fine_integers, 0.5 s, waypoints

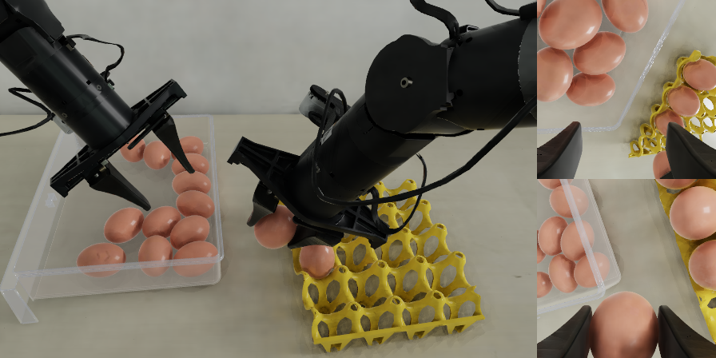R 323 -12 127, 26 42 -87, -23 -85 -48, 42. L 382 118 136, -4 -52 -85, 50 -75 43, 56. Camera 14 3 457, 75 -1 -66, -1 -100 1
32265,-1221,12692,-26228,3973,-2827,4226,38170,11765,13646,25278,6615,-2365,5553

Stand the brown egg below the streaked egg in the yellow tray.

28078,-4895,12362,-29272,8848,-540,3670,41269,18620,11394,29005,-6827,1004,5558
